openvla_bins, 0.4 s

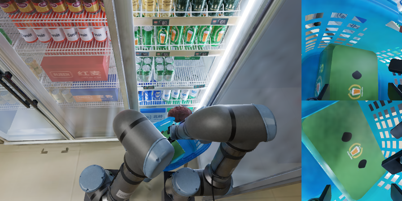R 149 224 1186, -50 52 69, -87 -26 -42, 88. L 93 270 1151, 10 -1 99, 72 -69 -8, 87. Camera 984, 2 -54 -84

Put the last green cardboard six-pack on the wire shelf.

128 128 127 128 128 128 255 128 127 128 128 128 128 255
